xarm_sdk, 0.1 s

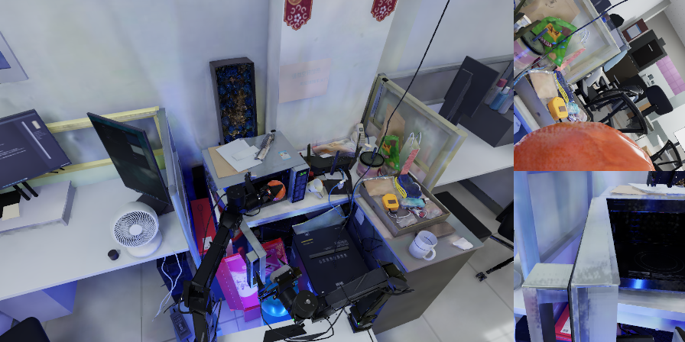R 151 42 260, 94 33 1, 33 -94 0, 87. L 394 -43 382, 38 -92 -2, -51 -23 83, 69. Camera -280 175 1167, 70 -15 -70, -20 -98 0
right.set_servo_cartesian([151.4, 42.1, 260.2, -8.6, -89.5, -152.1])
right.set_gripper_position(846)
left.set_servo_cartesian([394.5, -42.9, 381.9, 91.2, -34.0, 21.8])
left.set_gripper_position(666)

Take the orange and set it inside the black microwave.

right.set_servo_cartesian([168.3, -4.2, 299.6, 90.2, -87.7, -241.6])
right.set_gripper_position(850)
left.set_servo_cartesian([394.4, -43.0, 381.9, 91.2, -34.1, 21.8])
left.set_gripper_position(269)
